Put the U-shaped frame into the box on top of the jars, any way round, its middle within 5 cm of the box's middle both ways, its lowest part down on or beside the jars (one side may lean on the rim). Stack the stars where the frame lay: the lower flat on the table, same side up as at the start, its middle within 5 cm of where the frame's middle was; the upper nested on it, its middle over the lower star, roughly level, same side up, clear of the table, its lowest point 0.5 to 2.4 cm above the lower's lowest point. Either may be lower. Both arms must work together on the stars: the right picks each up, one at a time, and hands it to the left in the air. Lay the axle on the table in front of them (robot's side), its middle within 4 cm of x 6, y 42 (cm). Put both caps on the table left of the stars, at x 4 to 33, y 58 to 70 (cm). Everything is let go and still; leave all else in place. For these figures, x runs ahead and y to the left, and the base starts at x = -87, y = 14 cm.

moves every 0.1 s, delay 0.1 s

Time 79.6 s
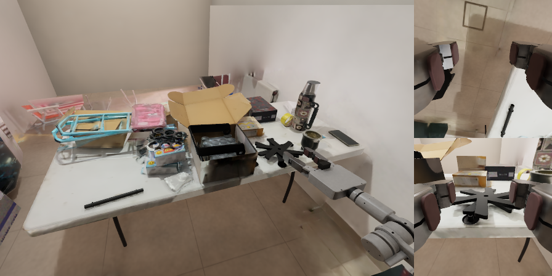C533 R610643437471513595596503529101e653633251 L344637317499600501452499588101e307566255 E500534

R491531526e478508523
R486530521e478507521
R487521513e484505514
R493508505e493502506
R498501501
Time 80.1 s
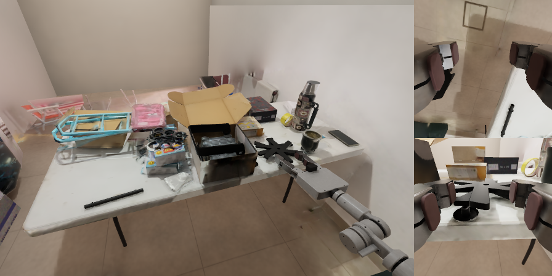C533 R605655447471512595596504528101e645636260 L344637317499600501452499588101e307566255 E500534

hold
hold
hold
R500500500500499500460e504497502
R500500501500499500460e504497502
R501501501499500499460
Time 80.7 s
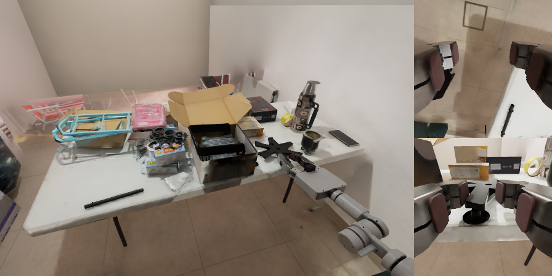C533 R604656447470512595595504529058e645636261 L344638317499600501452499588101e307566255 E500534

R500499501500500500460
R498499504500500500477
R497500507500500500494
R498499506
R499501505
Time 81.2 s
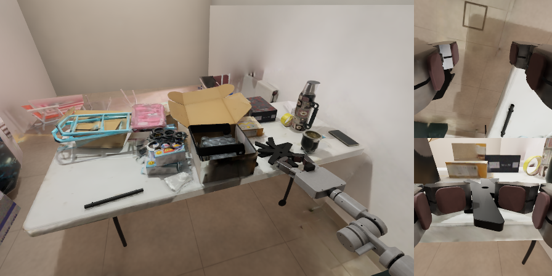C533 R605656449471513595596503529004e644636263 L344638317499600501452499588101e307566255 E500534

R498499506
R498499506
R498499505
R498497507
R497494509
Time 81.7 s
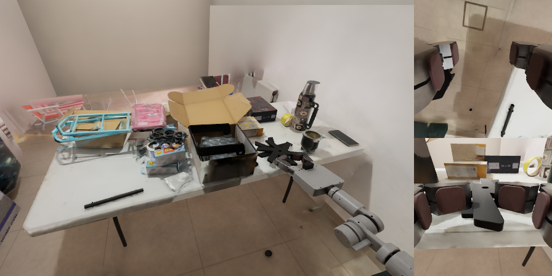C533 R604656452471513595596503529004e643636265 L344638317499600501452499588101e307566255 E500534

R498490505
R499488501
R501493501
R501498501
hold
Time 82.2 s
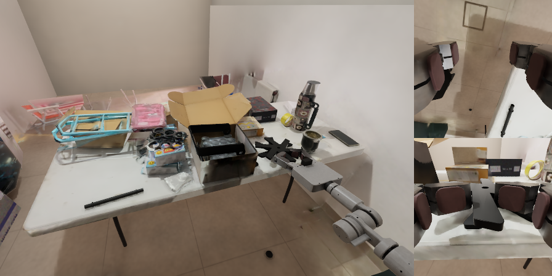C533 R602652454471513595596503529004e643635267 L344638317499600501452499588101e307566255 E500534

hold
hold
hold
hold
hold
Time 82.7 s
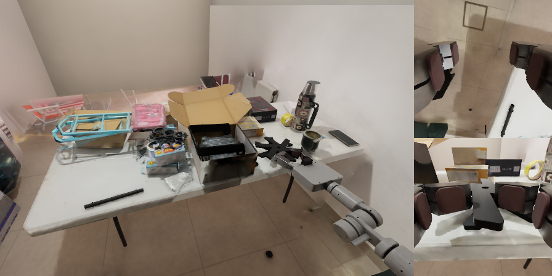C533 R602652454471513595596504529004e644634268 L344638317499600501452499588101e307566255 E500534

R497489501500499500496e506495503
R488459503503496500496e518484508
R479429502505493500496e531471514
R470417495505490499496e540459515
R469422486503490499496e544451512
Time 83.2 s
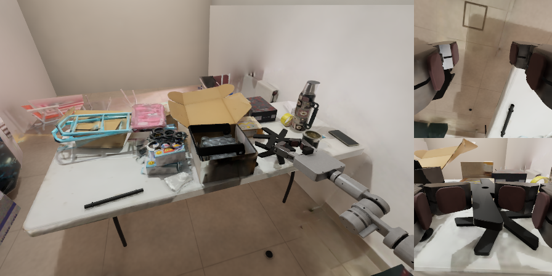C533 R596632454464509593593504536004e652626271 L344638317499600501452499588101e307566255 E500534

R473436479500491498496e542450506
R479454475499492499496e537452501
R489474477498495499496e527464496
R495488486498498499496e516478497
R498495495e506491499
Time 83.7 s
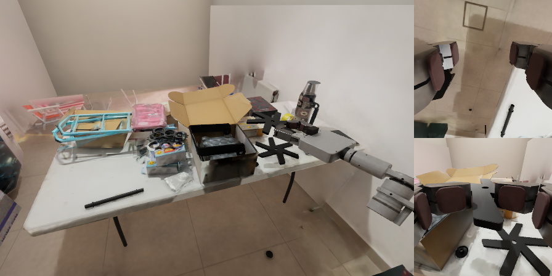C533 R584607444451510587587504549004e671604273 L344638317499600501452499588101e307566255 E500534

hold
hold
hold
hold
R475496499500496501496e495499510
R411487495502485504496e480498535
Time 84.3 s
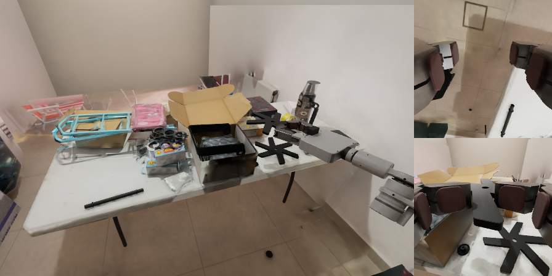C533 R583606443451511586587504549004e671602275 L344638317499600501452499588101e307566255 E500534

R347477482503474505496e461495560
R398485485502483502496e472496540
R395487473502482499496e468490540
R364485455502475498496e457480552
R393488457503480497496e465481540
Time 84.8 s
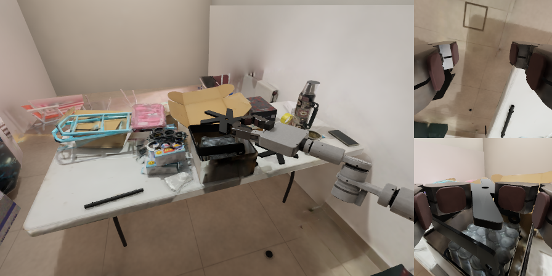C533 R522598432422506563563505578004e657599295 L344638317499600500452499588101e307566255 E500534

R458493483502492498496e485491516
R494499499
hold
hold
hold
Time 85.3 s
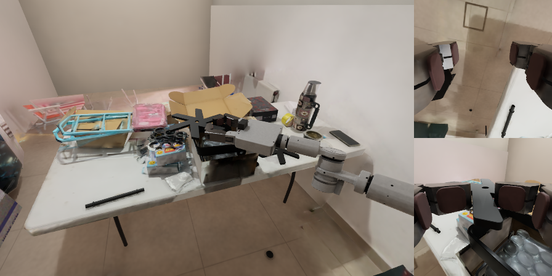C533 R501596424414507551552502586004e649594305 L345637317499600500452499588101e307566256 E500534

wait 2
L502500500e500500500
L508501503501499499500e500500501
L515501507501497497500e500500502
L522502510501495495500e501499503
L530502512502494493500e501499503
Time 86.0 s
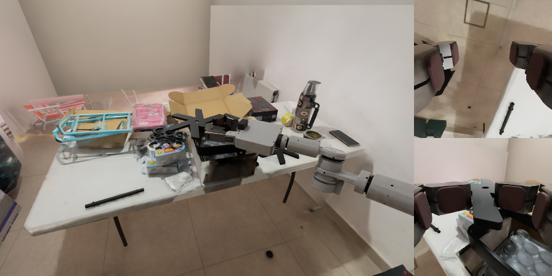C533 R501596424414507551552502586004e649594305 L349638318502600501449500586101e307566256 E500534

L537501514501492491500e501499505
L543500515500491490500e502498508
L549498516500490489500e502498508
L555496518500487487500e502498508
L560493517498486485500e502498509
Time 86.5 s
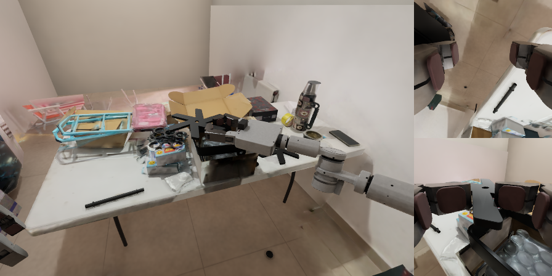C533 R501596424414507551552502586004e649594305 L372638327521598505435510575101e308565260 E500534

L564489517496485484500e503498511
L566486517494482483500e503497512
L567482517492481482500e503497511
L568477518491480482500e504497512
L567473519489479481500e504497512
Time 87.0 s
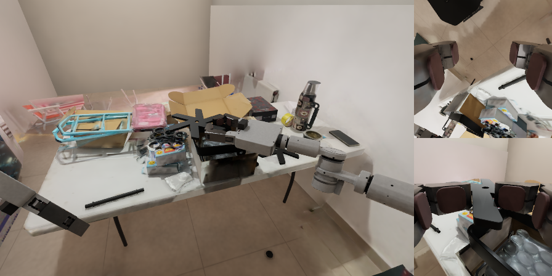C533 R501596424414507551552502586004e649594305 L409630337550586508422541547101e310563265 E500534

L564470521486479480500e504497512
L561467521483478480500e505497513
L557465524481477480500e505497513
L551465529480477480500e505497512
L546465531479477480500e505497512
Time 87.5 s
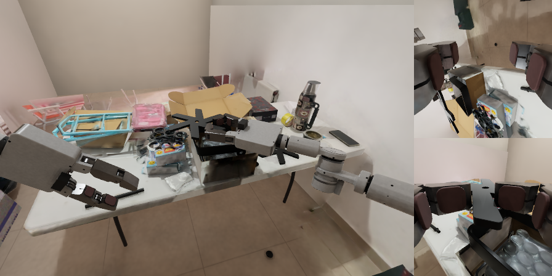C533 R501596424414507551552502586004e649594305 L443612350575565512435576495101e312562272 E500534

L540465535477477480500e505497512
L532468538476478481500e506496513
L525473541476478482500e506497512
L519476542475479482500e506497511
L513482543475480483500e506497511
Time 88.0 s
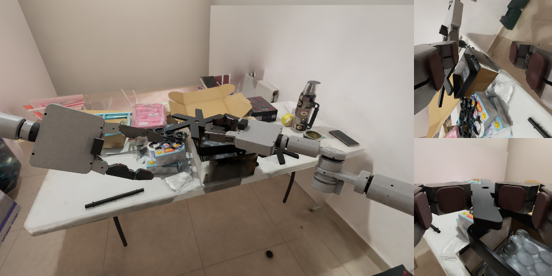C533 R501596424414507551552502586004e649594305 L461594371587542525481577439101e315560279 E500534

L509487543476480484500e506497510
L504491543477481485500e505497509
L499495543479482486500e505497509
L495499540480483487500e505498508
L494503535482485488500e504498507
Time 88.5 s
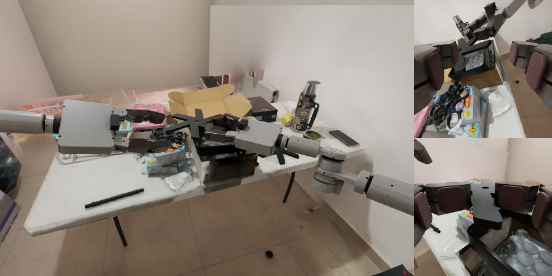C533 R501596424414507551552502586004e649594305 L464587395586530542528541413101e318558284 E500534

L493505532484487489500e504498507
L492506527486488491500e504499506
L492506524488490493500e503499505
L493506517491492494500e503499504
L494505513494494496500e501499502
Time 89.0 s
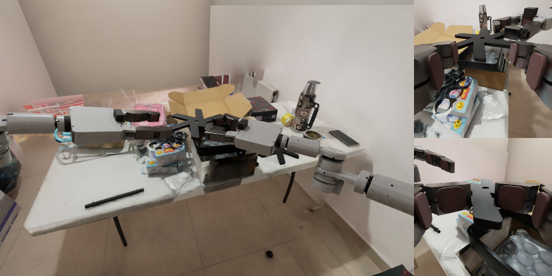C533 R501596424414507551552502586004e649594305 L459590411579528554554509416101e320558287 E500534

L497503507496497498500e501499502
L500501502e501500501
hold
hold
hold
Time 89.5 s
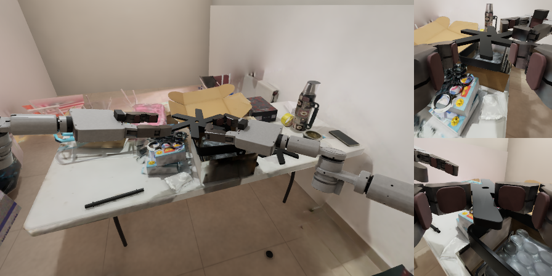C533 R501596424414507551552502586004e649594305 L458591414578529556557503418101e322558289 E500534

hold
L508503506e506506508
L527509519500501500500e520516527
L543513526e531524538
L537513521499501499500e527521530
L519505508e513510513
L505501500
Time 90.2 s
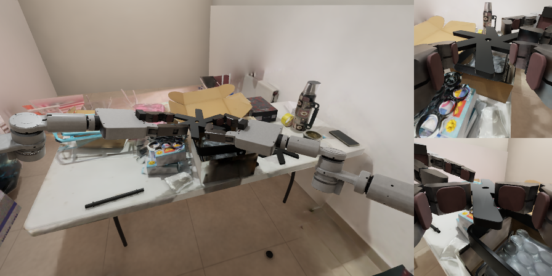C533 R501596424415507552552502586004e649594305 L474595422579529554556503417101e331565301 E500534

hold
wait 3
L500500500500500500460
L500501501500500500460
L501501501500500500460
L501500500500500500460
